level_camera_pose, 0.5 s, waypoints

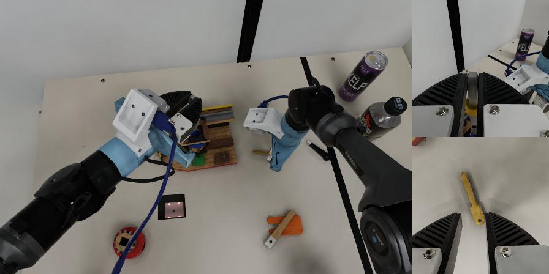R 174 680 244, -4 100 -1, 40 2 92, 25. L -29 455 259, 62 27 74, 77 0 -64, 12. Camera 710, 0 92 39, 100 0 0
R544670311496600499540502592025 L493614315562527574577500436012

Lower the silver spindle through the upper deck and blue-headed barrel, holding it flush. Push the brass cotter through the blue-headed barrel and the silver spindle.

R545669312452587507515500599026 L493614315562527574577500436000
